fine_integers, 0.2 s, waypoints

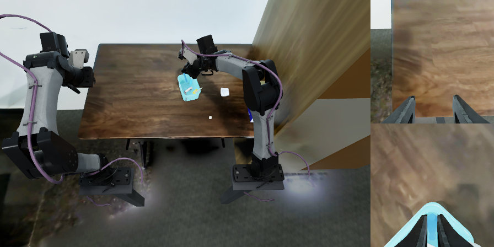R 476 -20 126, 38 61 -69, 85 -53 -1, 9. L 309 347 260, 49 -3 -87, -2 -100 2, 34. Camera -197 1 867, 46 -2 -89, -3 -100 1
47600,-2049,12615,-22628,-12405,-9575,881,30865,34694,25986,30142,-168,7979,3378

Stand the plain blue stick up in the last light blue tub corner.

48127,-1063,11115,-22201,-12480,-10108,432,30804,34587,25991,30158,-215,7939,3378
